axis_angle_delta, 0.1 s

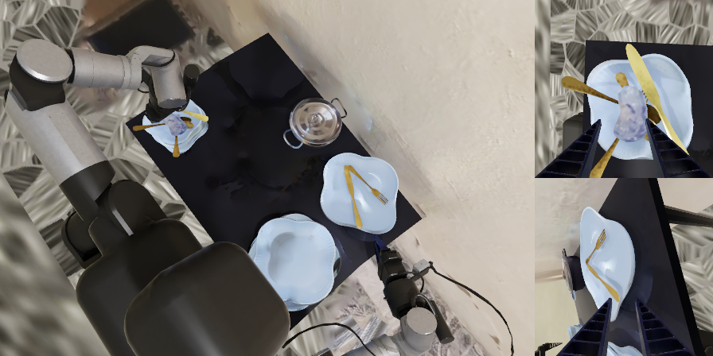R 468 -175 54, 48 67 -57, -24 -53 -82, 31. L 198 535 143, -16 33 -93, 99 9 -14, 57. Camera 164 -13 1098, 15 19 -97, 78 -62 0

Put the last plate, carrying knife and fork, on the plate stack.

right position: 0.2 -0.1 -0.8; rotation: 0.80 0.57 -0.20 2.3; gripper: 3.0
left position: 0.0 0.0 0.0; rotation: -0.66 -0.48 -0.57 0.1; gripper: 5.6
